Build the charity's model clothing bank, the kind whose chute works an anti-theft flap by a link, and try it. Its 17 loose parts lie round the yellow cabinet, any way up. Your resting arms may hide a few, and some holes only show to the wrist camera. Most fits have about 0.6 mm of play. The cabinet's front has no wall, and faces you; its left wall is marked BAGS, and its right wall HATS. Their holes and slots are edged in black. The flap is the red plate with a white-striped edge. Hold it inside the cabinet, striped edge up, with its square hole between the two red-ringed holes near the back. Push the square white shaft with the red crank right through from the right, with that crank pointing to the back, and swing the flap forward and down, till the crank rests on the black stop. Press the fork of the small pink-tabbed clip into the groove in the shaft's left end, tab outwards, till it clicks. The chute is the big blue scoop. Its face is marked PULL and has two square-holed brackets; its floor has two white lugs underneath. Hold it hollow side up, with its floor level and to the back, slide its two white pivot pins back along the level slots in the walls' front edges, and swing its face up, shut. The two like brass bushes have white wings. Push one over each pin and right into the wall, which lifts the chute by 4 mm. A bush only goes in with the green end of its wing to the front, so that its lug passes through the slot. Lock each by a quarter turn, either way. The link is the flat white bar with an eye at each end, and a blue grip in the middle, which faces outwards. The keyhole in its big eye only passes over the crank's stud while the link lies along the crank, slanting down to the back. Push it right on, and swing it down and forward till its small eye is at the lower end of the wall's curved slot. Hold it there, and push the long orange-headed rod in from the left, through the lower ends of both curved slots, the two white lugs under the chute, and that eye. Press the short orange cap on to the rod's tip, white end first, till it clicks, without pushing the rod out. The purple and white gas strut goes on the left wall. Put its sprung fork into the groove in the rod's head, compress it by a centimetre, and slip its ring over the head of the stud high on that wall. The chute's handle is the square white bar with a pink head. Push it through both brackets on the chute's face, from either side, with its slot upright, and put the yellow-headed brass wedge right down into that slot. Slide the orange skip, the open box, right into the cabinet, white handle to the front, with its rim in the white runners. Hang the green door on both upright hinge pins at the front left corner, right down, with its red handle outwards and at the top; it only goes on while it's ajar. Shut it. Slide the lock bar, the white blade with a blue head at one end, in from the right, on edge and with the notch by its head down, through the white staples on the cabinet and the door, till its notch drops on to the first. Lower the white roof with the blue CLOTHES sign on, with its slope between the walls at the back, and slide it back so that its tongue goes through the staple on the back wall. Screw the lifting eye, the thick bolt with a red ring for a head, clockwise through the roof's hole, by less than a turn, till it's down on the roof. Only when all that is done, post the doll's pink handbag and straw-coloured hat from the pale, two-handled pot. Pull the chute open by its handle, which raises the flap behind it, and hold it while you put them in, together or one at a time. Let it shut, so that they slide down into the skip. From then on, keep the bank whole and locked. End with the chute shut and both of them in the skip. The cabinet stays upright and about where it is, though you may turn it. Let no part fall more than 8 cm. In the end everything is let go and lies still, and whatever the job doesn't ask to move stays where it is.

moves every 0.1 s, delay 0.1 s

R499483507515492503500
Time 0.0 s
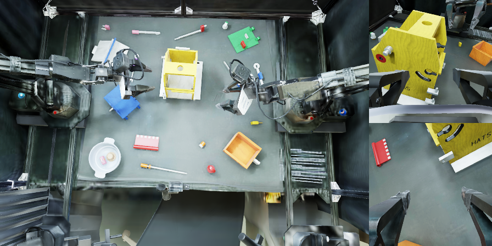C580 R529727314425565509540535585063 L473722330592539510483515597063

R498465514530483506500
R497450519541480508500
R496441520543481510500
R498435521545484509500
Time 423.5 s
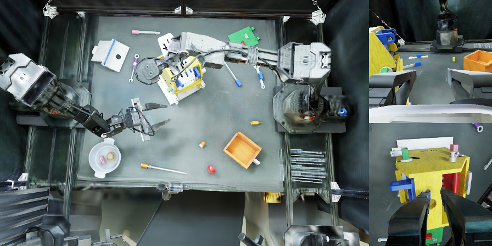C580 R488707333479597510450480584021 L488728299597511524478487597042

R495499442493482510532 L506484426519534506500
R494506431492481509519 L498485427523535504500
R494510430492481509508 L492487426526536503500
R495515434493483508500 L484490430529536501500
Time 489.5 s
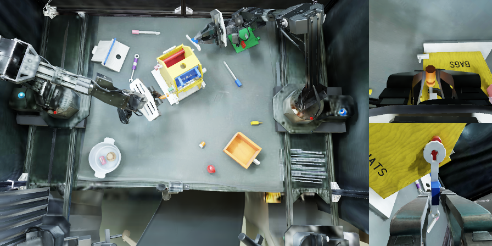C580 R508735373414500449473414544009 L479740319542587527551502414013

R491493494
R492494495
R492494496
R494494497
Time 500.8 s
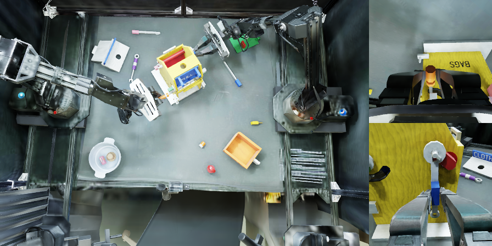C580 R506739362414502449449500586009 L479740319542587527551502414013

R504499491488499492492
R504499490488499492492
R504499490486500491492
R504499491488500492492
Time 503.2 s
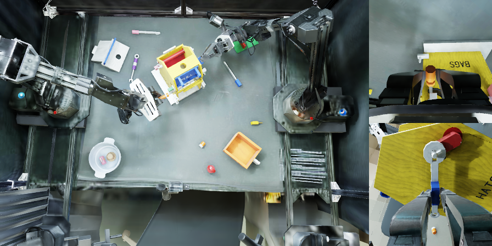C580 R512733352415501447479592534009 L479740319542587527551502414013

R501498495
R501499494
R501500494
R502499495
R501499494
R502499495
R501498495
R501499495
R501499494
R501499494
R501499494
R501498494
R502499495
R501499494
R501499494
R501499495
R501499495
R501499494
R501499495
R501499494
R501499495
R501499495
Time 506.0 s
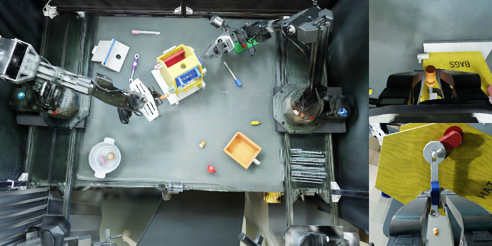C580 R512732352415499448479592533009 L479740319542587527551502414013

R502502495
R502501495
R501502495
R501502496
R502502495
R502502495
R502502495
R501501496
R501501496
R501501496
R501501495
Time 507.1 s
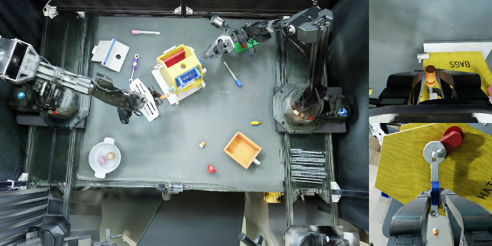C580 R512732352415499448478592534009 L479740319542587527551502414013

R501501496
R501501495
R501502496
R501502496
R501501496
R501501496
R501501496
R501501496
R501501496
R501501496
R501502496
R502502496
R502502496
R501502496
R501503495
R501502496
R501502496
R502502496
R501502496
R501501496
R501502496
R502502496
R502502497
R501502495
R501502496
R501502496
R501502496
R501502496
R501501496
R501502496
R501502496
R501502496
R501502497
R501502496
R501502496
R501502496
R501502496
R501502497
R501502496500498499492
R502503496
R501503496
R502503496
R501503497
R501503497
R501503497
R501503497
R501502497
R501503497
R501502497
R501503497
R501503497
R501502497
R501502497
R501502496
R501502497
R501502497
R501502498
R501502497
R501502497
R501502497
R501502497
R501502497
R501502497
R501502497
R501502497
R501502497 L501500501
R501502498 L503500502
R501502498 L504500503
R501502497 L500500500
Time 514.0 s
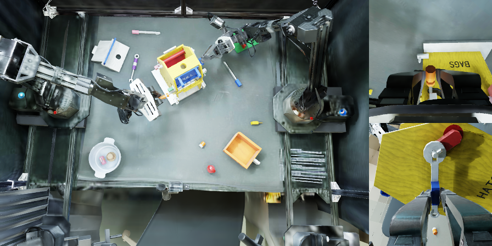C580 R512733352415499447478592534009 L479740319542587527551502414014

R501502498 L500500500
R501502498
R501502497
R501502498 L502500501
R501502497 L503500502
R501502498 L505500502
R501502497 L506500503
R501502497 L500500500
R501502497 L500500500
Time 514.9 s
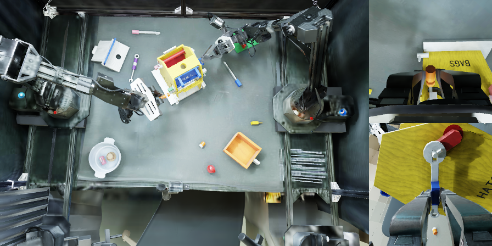C580 R512733352415499447478592534009 L480740319542587527551502414014

R501503497
R501501498
R501502497
R501502498 L502500501
R500501497 L502500501
R501502498 L502500501
R501502497 L502500501
R501502497 L502501501
R501502497 L503500502
R501502497 L503501502
R501502497 L503500502
R501502498 L504499502
R501502498 L503500502
R501502498 L503500502
R501502497 L503500502
R501501498 L503500502
R500502497 L503500502
R501501498 L504499502
R501501498 L504499502
R500501497 L503500502
R500501497 L503500502
R501502498 L503500502
R500501498 L503500502
R501501498 L503499502
R501502498 L503500502
R500501497 L503500502
R500502498 L500500500
R500502498
R501502498
R500501498
R500502498
R500501497
R500501498
R500501498
R500502497
R500501498
R500501497
R500501497
R500501498
R500502498
R500501498
R500501498
R500501498
R500502498
R500502498
hold
R500501498
hold
L500499500
L500497501
L499498502
L500498501
L500498501
L500498501
L500498501
L500497501
L500497501
L500498501
L501497501
L500498501
L500498501
L500497501
L500498501
L500497501
L500498501
L500498501
L500497501
L500498501
L500498501
L501497501
L500498501
L500498500
L500498501
L500498501
hold
L500497501
L501496502502500499490
L501496502
L501497501
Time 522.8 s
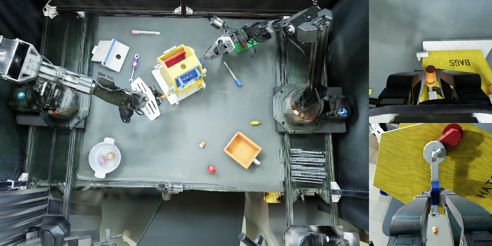C580 R512733351415499447478592534009 L481740320542587527551502414014

L501497501
L501497500
L501497500
L501497500
L501497500
L501497500
L501497500
L501497500
L501497499
L501496500
L501497500
L501497500
L501497499
L501497500
L501497500
L501498499
L501497499
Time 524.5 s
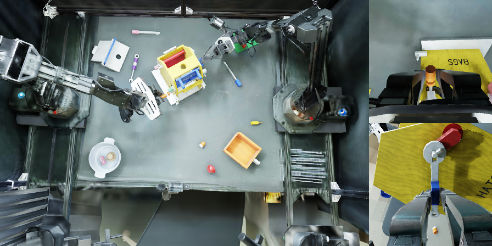C580 R512733351415499447478592534009 L481740320542586528551503414014

L502497500
L501497499
L501497499
L501497500
L501497499
L501497500
L503497501
L504497502
L506497502
L507497502
L508497503
L508496505
L508496505500499498490
L508495505
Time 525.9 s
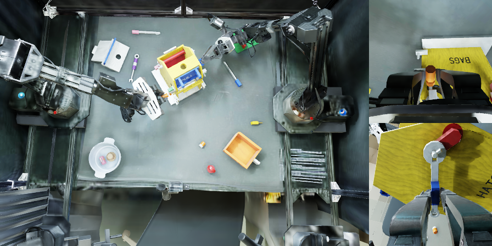C580 R512733351415499447478592534009 L482740321542586528551503414014

L508494506
L500500500500500500490
L500500500
hold
hold
hold
R499500501
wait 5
L501499501
L501498502
L501497502
L500498501
hold
L500498502
L501498501
L501498502
L501498501
L501498501
hold
L501498502
L501498501
L501498502
L501498502
L501498501
L500499502
L501498501
L501498501
L501498501
L501498501
L501498501
L500498502
L501498501
L501498501
L501498501
L501498502
L502498503
L503498503
L504499504501499499490
L505498505
L507498504
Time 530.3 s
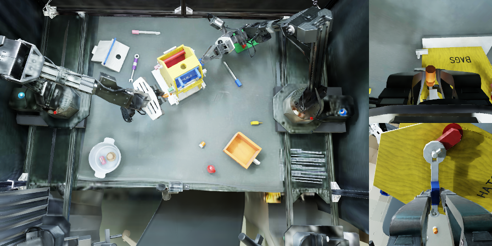C580 R512733351415499447478592533009 L482740321542586528550503414014

L507498505500499500490
L507498506499499501490
L508497506
L507498505
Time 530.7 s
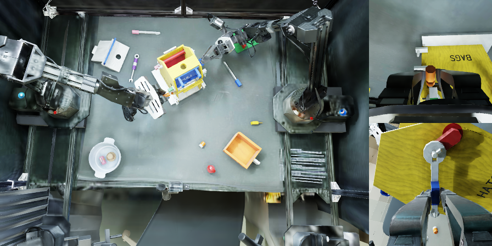C580 R512733351415499447478592533009 L484740322542586528551503414014

L506499504
L504498503
L503498502
L502498503
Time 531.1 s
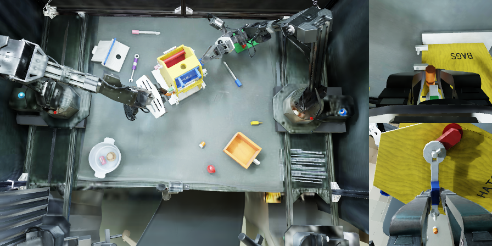C580 R512733351415499447478592533009 L485740322542587528551503414014

L503498502
L503498503
L502498503
L502498503
L503498502
L502499502
L502499502
L502498503
L502499502
L502498502
L502498502
L502498502
L502499502
L501498503
L501499502
L501498501
L501498501
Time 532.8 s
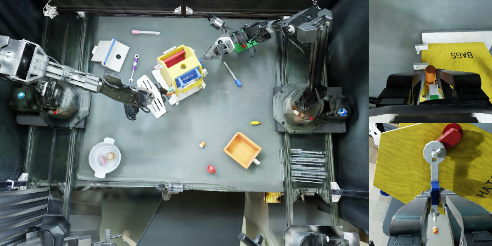C580 R512733351415500447478592533009 L485740322541587528551503414014

L501498501
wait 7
R500499501500500501514
R500499501501500501512 L501498501
R500499501501500501509
R501498508501503501500
R502498512500504501500
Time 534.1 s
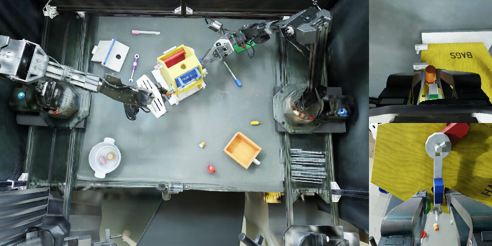C580 R512733348418500443478592533020 L485740322541587528551503414014

R501497512500504502500
R502498512500504502500
R501497512500504502500
R501498512500504501500
R502498512500504501500
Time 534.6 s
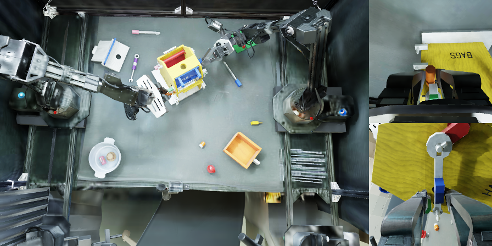C580 R512733348418500443477592533020 L485740323541587528551503414014

R501499512501504501500
R501499512501504501500
R501499512500504501500
R501498512501504501500
R502499512500504501500
R501498511500504501500
R501498511500504501500
R501498511500504501500
R502498512500504501500
R502498512500504501500
R501497511500504502500
R501498511500504501500
R502498512500504501500
R501498512501504501500
R502498512500504501500
R502498512500504501500
R502498511500504501500
R502498512500504501500
R502498512500504501500
R509497517500504502500
R515498520500504501500
R517498525501505501500
R514499522500505501500
R512497521500505501500
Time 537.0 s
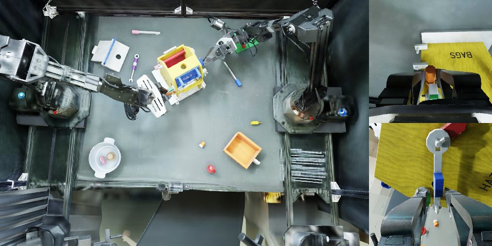C580 R515733350418500443477592533020 L485740323541587528551503414014

R511497519500504502500
R511498519500505501500
R511498519500505501500
R511499520500505501500
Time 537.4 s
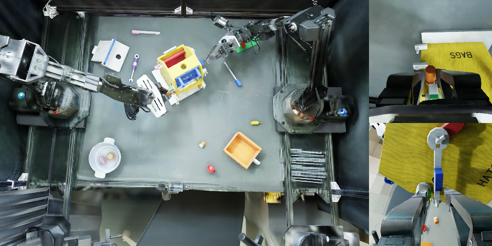C580 R518733352418500443477592533020 L485740323541587528551503414014

R511498519500504501500
R511498519500505501500
R508498517500505501500
R506498515500505501500
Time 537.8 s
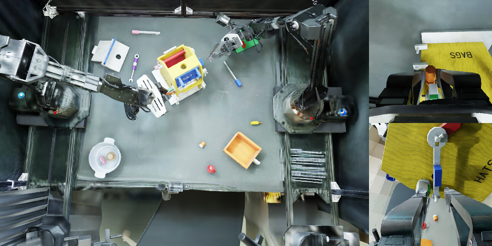C580 R520733353418500443477591533020 L485740323541587528551503414014

R505499513500504501500
R504498513500504501500
R504498513500505501500
R504498514500505501500
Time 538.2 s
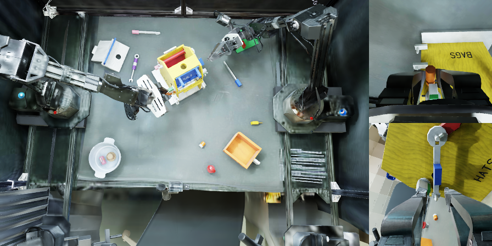C580 R521733353418500442477591533020 L485740323541587528551503414014

R504499514500505501500
R504499514499505501500
R503498514500505501500
R503499513499505501500
R504499515500505501500
R504499514499505501500
R504499514500505501500
R504499514500505501500
R504499515500505501500
R503498514500505501500
R504499514500505501500
R504499514500505501500
R504499514500505501500
R503498514500505501500
R504499514500505501500
R504499514500505501500
R504499514500505501500
R504499514500505501500
R503498514500505501500
R513497505504500498540
R521495494507495494540
R535493479514489490529
R546494469518485487510
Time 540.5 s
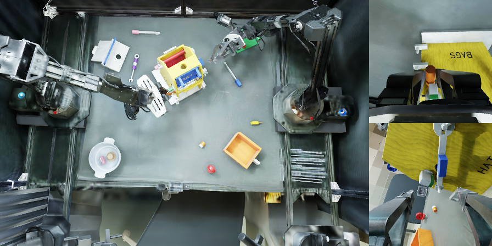C580 R524732349423508436478590537056 L485740323541587528551503414014

R550497462521484487500
R549500460522485488500
R544502454521485494500
R537504448520484498500
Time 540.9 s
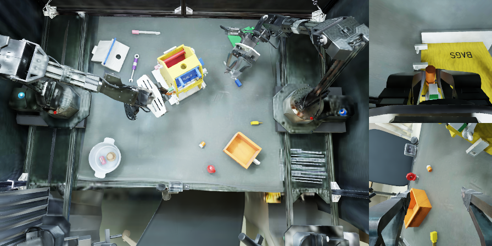C580 R540732334442536427480581556062 L485740323541587528551503414014

R527505443517484506500
R518505440514485512500
R505506440511486520500
R494506441509488525500
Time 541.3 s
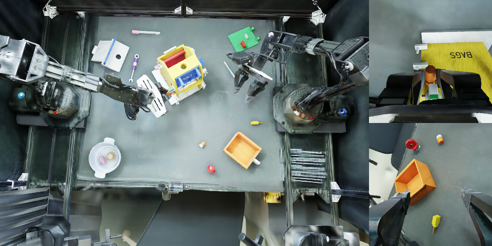C580 R549733312456549425458563565062 L485740323541587528551503414014

R478510447509490529500
R467514454511492532500
R458525467514494529500
R452534480518496525500
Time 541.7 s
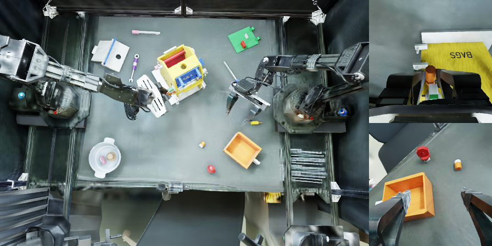C580 R541735292453543423426527561062 L485740323541587528551503414014

R450543494521497519500
R447546502524496516500
R456542508521497511500
R465537510517498507500
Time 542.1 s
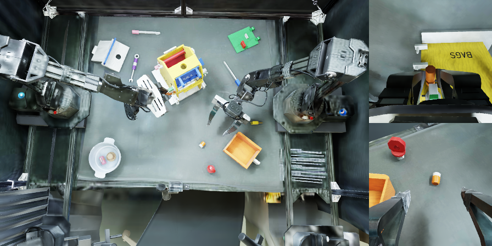C580 R526749286449550430416489553062 L485740323541587528551503414014

R478523511509501503500
R488512510503504500500
R494505510500505499500
R495503509500504499500
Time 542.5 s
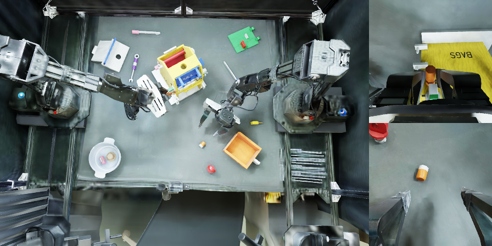C580 R520756287449555434415479549062 L485740323541587528551503414014

R496502509500504499500
R496502508499504499500
R497502508499504499500
R497503508499504499500
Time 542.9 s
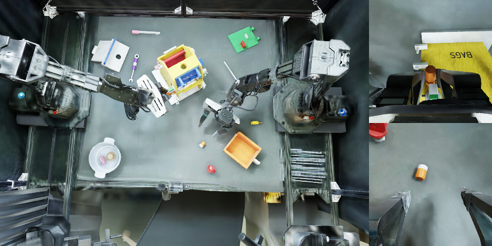C580 R519756287449556435415478548062 L485740323541587528551503414014

R497502508499503499500
R497502508499504499500
R496502509499504499500
R496502508499504499500
R497503508499504499500
R497502508499504499500
R497502509499504499500
R497502508499504499500
R497503508499504499500
R496502509499504499500
R497502508499504499500
R497502508499504499500
R497502508499504499500
R496502509499504499500
R497502508499504499500
R497502509499504499500
R497502508499504499500
R486488513501505505474
R477475517503506510474
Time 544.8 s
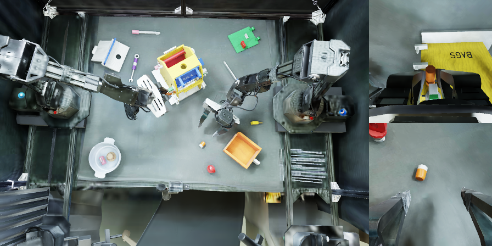C580 R519756287448555435415478548057 L485740323541587528551503414014

R467455520504508516485
R463443521505508520500
R464435521505509522500
R466432520505509522500
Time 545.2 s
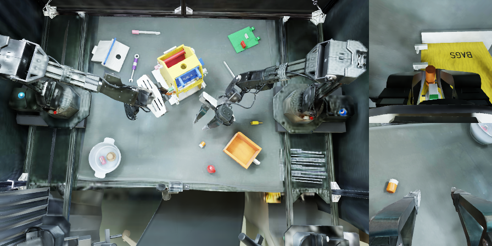C580 R510740291435548440424459550037 L485740323541587528551503414014

R470429520504510521500
R474428520503510521500
R479427520502510521500
R482427520502510521500
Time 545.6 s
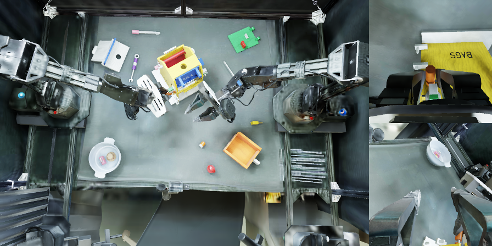C580 R501716294421532448441437551037 L485740323541587528551503414014

R487425520501511520500
R491425520500512519500
R496423521499512519500
R499424521499512519500
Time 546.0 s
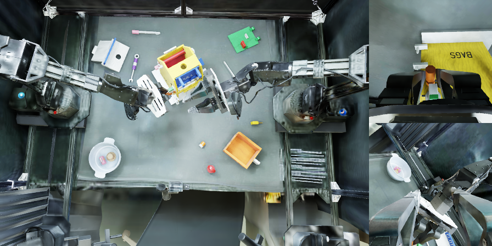C580 R498690297411513456463423552037 L485740323541587528551503414014

R504426521498512518500
R507427521496513517500
R512427523495513516500
R515428524493513515500
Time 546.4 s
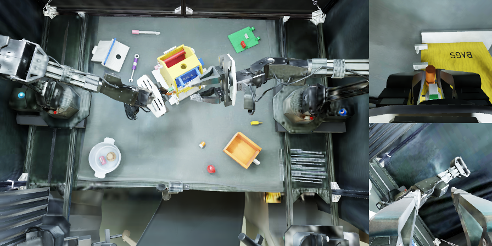C580 R502664301406493467487417554037 L485740323541587528551503414014

R520430526492514514500
R523432527490515513500
R519455527484516502500
R514477528477515492500
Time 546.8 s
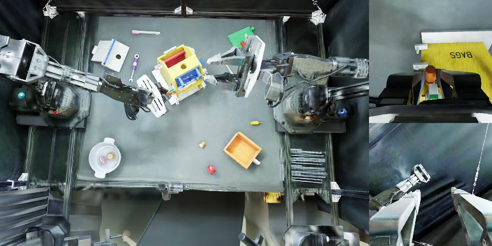C580 R510640306405474482510420559037 L485740323541587528551503414014

R497518515478509481500
R481550503482504474500
R474566492487499472500
R472573489490498472500
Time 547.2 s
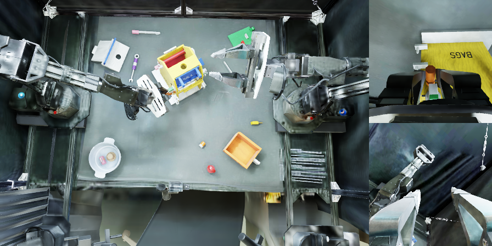C580 R511645308401492493500432573037 L485740323541587528551503414014

R476572487492496474500
R479574487492496474500
R484577485491496474500
R487579485492496474500
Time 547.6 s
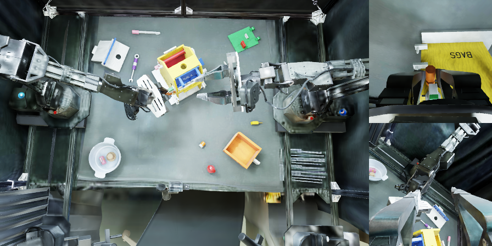C580 R504669302403521487476440576037 L485740323541587528551503414014

R492580485493496474500
R496580487494497475500
R500582488495498475500
R504580488495498475500
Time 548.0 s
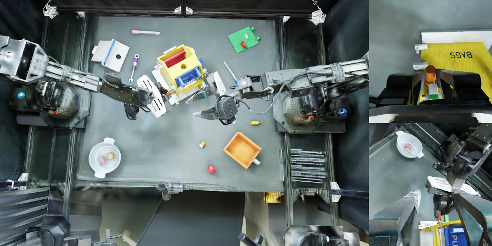C580 R501694294414546478455453576037 L485740323541587528551503414014

R509581490496498475500
R512580491496498475500
R517577492496499475500
R522577493496499475500
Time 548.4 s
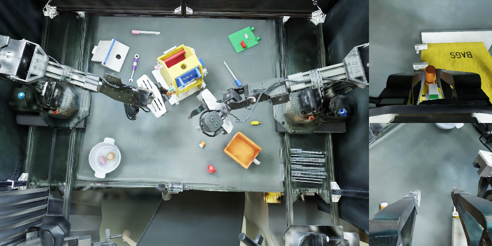C580 R505720288432567471440470574037 L485740323541587528551503414014

R527576494497499475500
R529574496498500475500
R528562498498501479500
R524550500498502483500
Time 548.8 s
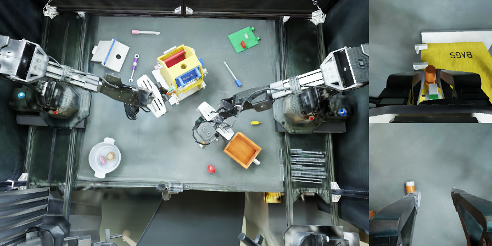C580 R513744283453582468431489572037 L485740323541587528551503414014

R515531504498503489500
R508517506499503493500
R503508506499503496500
R503507507499503497500
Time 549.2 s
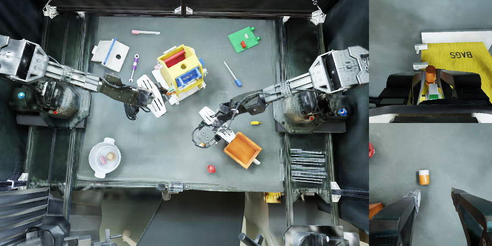C580 R518753282462586467430497571037 L485740323541587528551503414014

R502506507499504498500
R501506507499504498500
R501505507499503498500
R502506507499503497500
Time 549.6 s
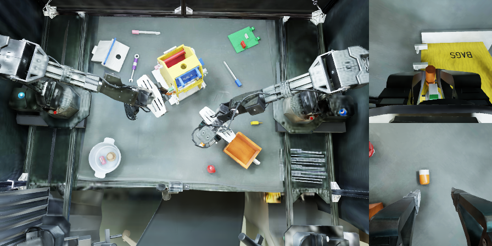C580 R518753282462586467430497571037 L485740323541587528551503414014

R502506507499503497500
R501506507499503498500
R500505508499504498500
R501505508499504498500
